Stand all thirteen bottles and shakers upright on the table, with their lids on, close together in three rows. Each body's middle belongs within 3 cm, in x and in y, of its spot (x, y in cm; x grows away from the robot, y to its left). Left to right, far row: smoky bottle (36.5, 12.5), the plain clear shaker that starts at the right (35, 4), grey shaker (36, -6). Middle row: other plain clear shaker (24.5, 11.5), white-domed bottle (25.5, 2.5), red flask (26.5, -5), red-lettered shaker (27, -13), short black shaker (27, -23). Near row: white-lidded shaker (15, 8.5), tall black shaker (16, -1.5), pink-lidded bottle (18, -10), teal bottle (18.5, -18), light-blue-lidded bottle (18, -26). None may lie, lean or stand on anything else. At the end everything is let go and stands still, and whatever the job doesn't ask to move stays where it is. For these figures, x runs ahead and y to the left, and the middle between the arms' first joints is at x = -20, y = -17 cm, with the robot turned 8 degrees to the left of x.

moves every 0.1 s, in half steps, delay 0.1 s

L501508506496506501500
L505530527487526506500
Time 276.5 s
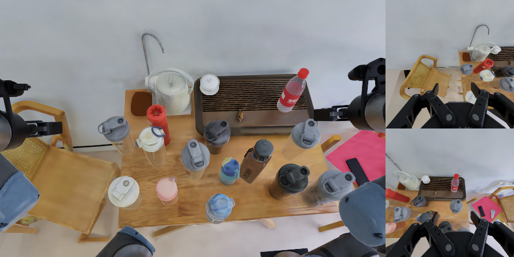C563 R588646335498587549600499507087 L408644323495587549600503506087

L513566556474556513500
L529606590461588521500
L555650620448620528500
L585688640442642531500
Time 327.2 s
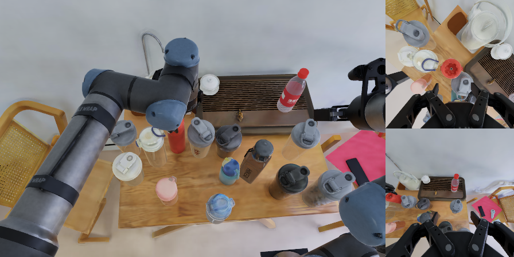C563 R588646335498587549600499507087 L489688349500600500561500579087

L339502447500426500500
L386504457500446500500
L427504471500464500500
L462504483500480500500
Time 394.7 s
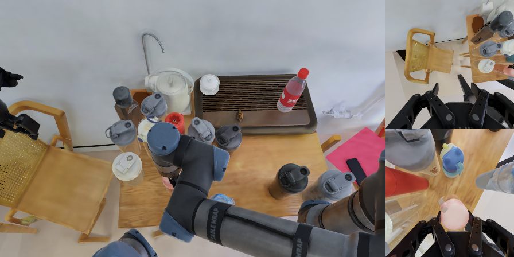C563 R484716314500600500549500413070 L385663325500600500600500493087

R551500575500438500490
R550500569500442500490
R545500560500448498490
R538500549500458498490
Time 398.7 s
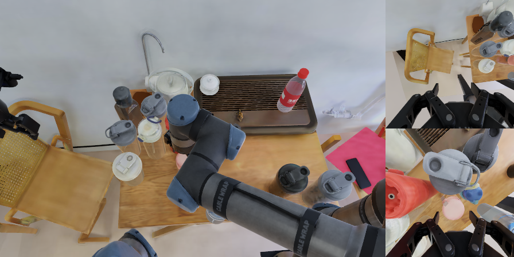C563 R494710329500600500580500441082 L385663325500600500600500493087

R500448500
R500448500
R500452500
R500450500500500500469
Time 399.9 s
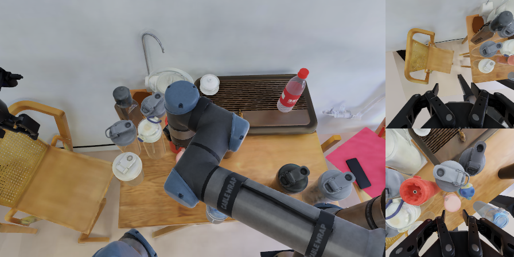C563 R494698329500600500580500441051 L385663325500600500600500493087

hold
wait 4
R522496503500504500500
R581484510500512500500
R668470513500526500500
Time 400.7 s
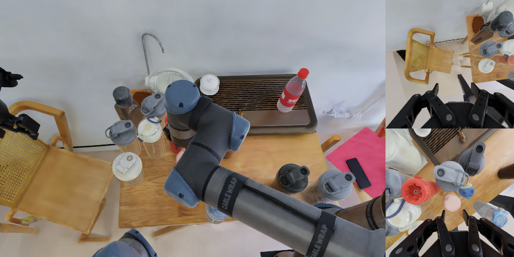C563 R495698329500600500580500440051 L385663325500600500600500493087

R761460507500540500500
R730466501500536500500
R781468477500544500500
R711480474500534500500
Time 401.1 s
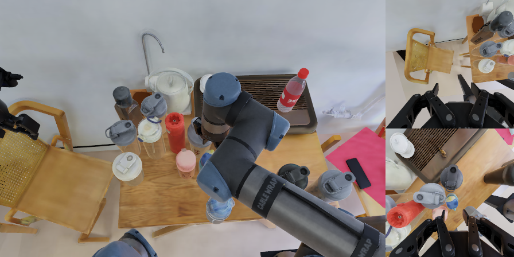C563 R519693331500600500572500430051 L385663325500600500600500493087

R755486448500542500500
R777496416500548500500
R725502424500540500500
R726512402500542500500
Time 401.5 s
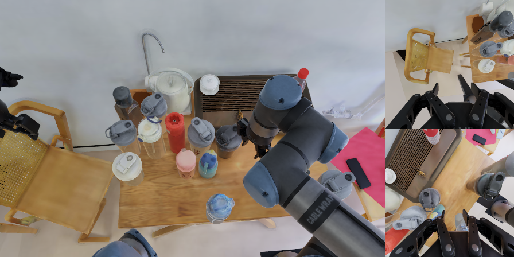C563 R549691325500600500559500419051 L385663325500600500600500493087

R696520398500540500500
R661520407498534500500
R611516431498524500500
R566512456498514500500
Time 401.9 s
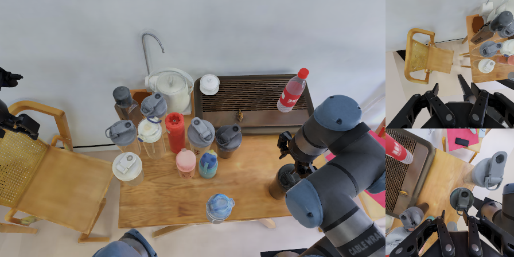C563 R574692314500600500545501411051 L385663325500600500600500493087

R536508474500508500500
R518506488
R509504493
R504502497
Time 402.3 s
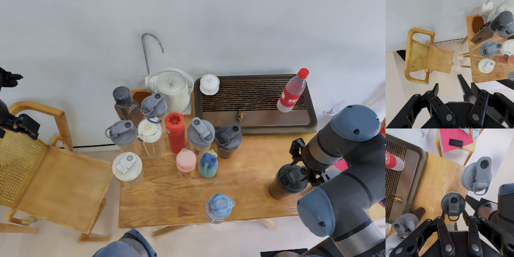C563 R579693310500600500540500409051 L385663325500600500600500493087

hold
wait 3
R498510502
R498520502500504500500
R498520502
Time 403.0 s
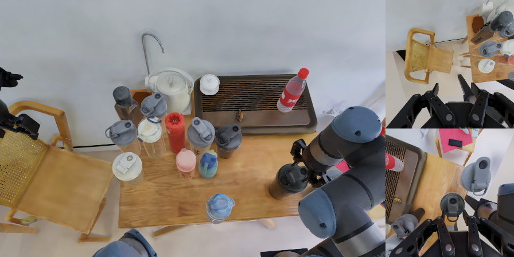C563 R580694310500600500540500408051 L385663325500600500600500493087

R498524502
R498526502
R498524502
R498526502
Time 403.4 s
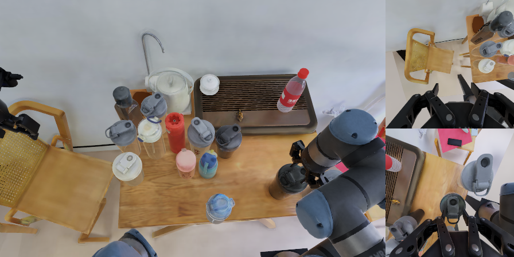C563 R580696310500600500538500408051 L385663325500600500600500493087

R498524502
R498524500
R498520500
R498518500
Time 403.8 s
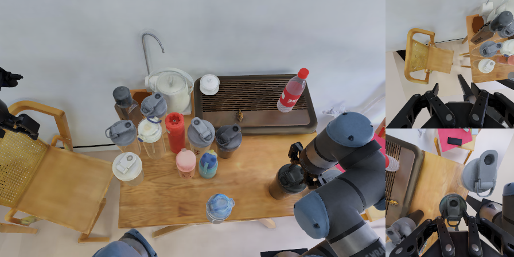C563 R580699310500600500538500408051 L385663325500600500600500493087

R498518502
R498516502
R498514502
R500512502
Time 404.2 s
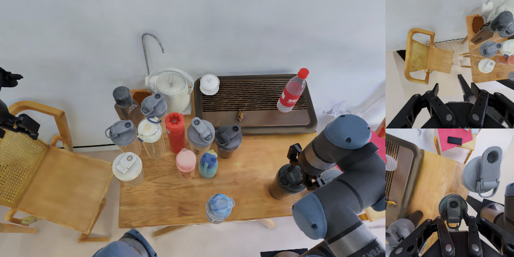C563 R580701310500600500538500408051 L385663325500600500600500493087

R500508500500500500460
R500506500500500500460
R500502500500500500460
R498502502
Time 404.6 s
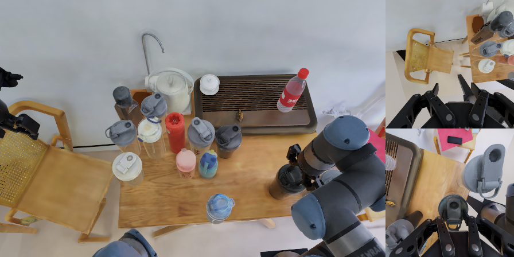C563 R580703310500600500538500408045 L385663325500600500600500493087

R498500502500500500461
R498500502500500500466
R498488502500500500466
R498476500500500500466
